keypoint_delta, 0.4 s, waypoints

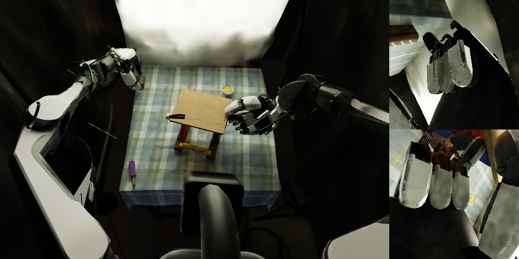R 101 617 411, -90 0 44, 1 -100 3, 14, tips 45 93 66, 45 53 70, 24 75 6, 38 73 -9, 50 73 -26. L -212 728 645, 71 70 0, 0 0 100, 54, tips 36 -112 74, 38 -32 78, 23 -73 11, 38 -73 -4, 48 -73 -18. Camera 755, 1 86 50, 100 -1 0

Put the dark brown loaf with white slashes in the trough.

R500495504501506501501495502t500499500i500502499 L512510499500499506500498494t500501500i500499500m500500500
